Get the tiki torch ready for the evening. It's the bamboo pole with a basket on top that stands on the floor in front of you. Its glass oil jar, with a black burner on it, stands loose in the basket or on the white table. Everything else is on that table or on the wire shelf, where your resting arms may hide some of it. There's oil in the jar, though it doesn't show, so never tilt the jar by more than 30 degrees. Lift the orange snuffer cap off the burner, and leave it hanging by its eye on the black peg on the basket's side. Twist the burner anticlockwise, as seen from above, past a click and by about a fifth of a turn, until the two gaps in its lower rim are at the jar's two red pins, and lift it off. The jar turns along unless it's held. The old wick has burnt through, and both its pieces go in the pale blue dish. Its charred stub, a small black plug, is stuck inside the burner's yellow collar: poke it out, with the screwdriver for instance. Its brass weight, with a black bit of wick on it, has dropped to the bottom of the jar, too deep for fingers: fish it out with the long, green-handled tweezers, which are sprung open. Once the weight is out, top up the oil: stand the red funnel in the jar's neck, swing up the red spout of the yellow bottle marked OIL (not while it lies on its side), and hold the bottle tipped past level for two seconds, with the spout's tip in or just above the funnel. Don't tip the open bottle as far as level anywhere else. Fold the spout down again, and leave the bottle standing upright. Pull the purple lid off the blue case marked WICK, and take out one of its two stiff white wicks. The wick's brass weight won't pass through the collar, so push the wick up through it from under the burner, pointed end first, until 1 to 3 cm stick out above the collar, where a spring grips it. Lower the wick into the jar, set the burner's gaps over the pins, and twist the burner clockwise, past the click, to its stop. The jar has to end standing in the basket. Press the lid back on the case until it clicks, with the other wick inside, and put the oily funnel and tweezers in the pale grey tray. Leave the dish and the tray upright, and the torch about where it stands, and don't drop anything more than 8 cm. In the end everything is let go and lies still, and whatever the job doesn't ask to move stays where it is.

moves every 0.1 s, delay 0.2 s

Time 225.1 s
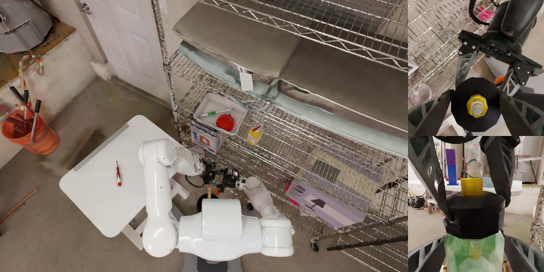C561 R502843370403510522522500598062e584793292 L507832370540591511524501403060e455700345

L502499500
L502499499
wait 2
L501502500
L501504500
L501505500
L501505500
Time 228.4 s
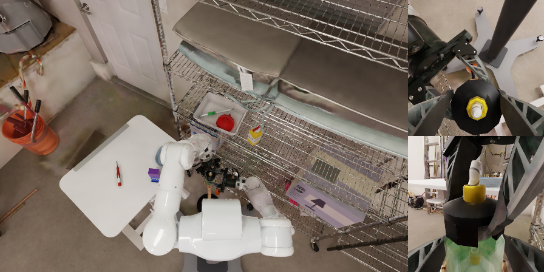C561 R503843370403510522522500597062e584793292 L507834368520591464413500451061e473712347

hold
hold
hold
hold
hold
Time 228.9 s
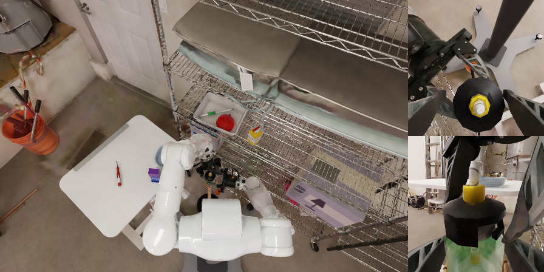C561 R502843370403510521522500598062e584793292 L507834368519592465412500453081e473712347

hold
R501500501500501500527
R501500501500501500527
R501500500500500500523
R501500501500500500505
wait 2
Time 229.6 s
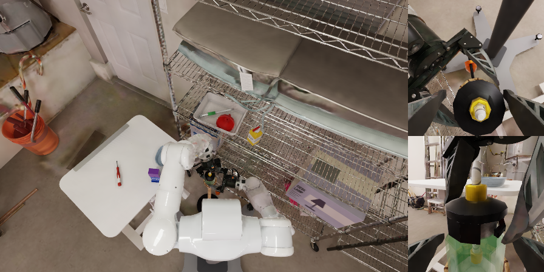C561 R502843370403510522522500598087e584793291 L507834368518592465412500453081e473711347

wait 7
L497486506
L494473511
R508499498 L493465516
R516498496 L494466514
R513499496 L497478509
R514498496 L500491505e490497500
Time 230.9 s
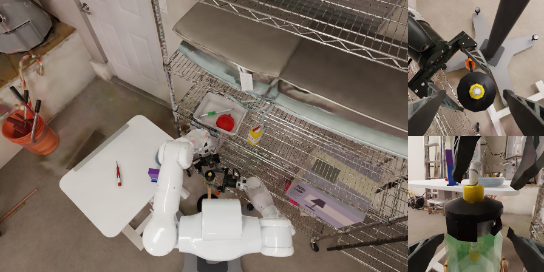C561 R503843370403510522522500598087e584793291 L505826371518592464412499453081e471707346

R517497495 L501498500e491501501
R520498495
R514498495
R511498496
R509499497
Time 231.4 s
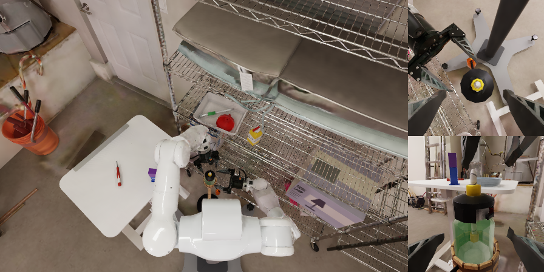C561 R513842368403510522522500597087e589792289 L504820373518592464412499453081e468704346

R508499497
R507499497
R507499497
R507499497
R506499498
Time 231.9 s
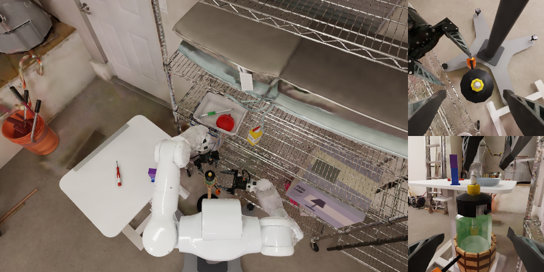C561 R518841367403510522522500597087e592791287 L504820373518592464412499453081e468704346

R503499498
hold
hold
hold
hold
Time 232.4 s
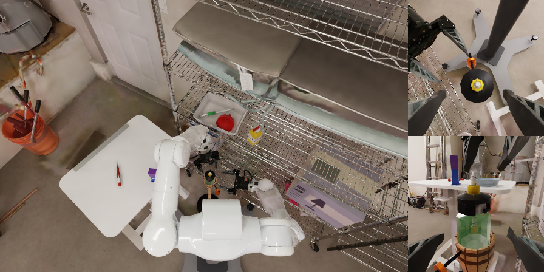C561 R520841366403510522522500597087e593790287 L504820373518592464412499453081e468704346

hold
hold
hold
hold
hold
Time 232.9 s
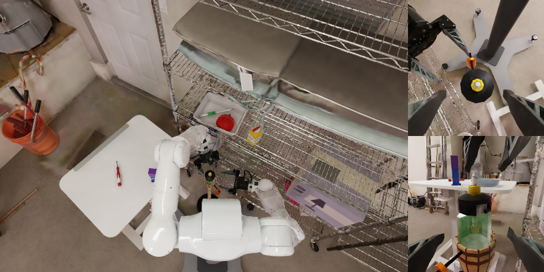C561 R519841366403510522522500598087e593790287 L504820373518592464412499453081e468704346

hold
hold
hold
hold
hold
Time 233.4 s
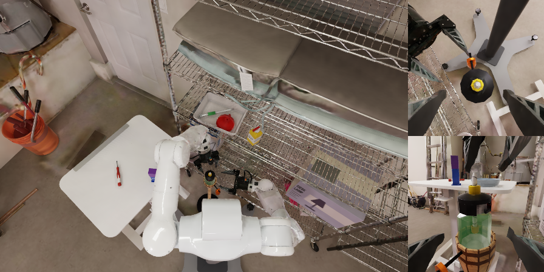C561 R519841366403510522522500598087e593790287 L504820373518592464412499453081e468704346

done
